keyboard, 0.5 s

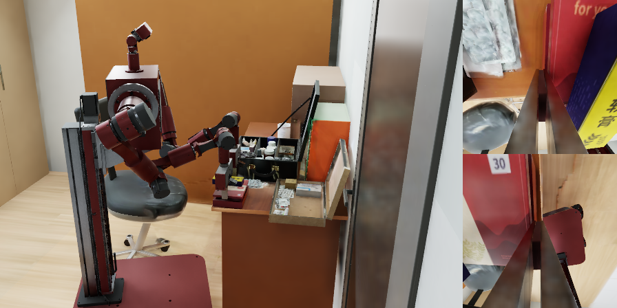R -29 832 1753, 1 100 8, -19 8 -98, 0. L 10 831 1950, -1 100 -9, -18 -9 -98, 0. Camera 887, 0 34 94, 100 0 0

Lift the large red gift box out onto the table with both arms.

R> d1 f14 L> a1 f14
